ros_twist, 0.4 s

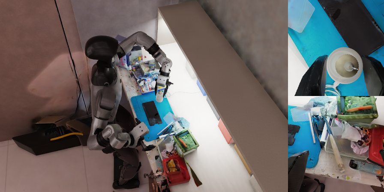R 172 -273 153, 74 32 -59, 39 -92 0, 81. L 260 36 75, -25 -51 -82, -92 38 4, 37. Camera 101 -850 1196, 5 62 -78, 100 -8 0

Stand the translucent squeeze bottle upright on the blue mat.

right_twist: {linear: {x: 0.000, y: 0.000, z: 0.000}, angular: {x: 0.00, y: 0.00, z: 0.00}}
right_gripper: {position: 0.081}
left_twist: {linear: {x: 0.018, y: -0.014, z: -0.021}, angular: {x: -0.02, y: 0.01, z: 0.22}}
left_gripper: {position: 0.026}
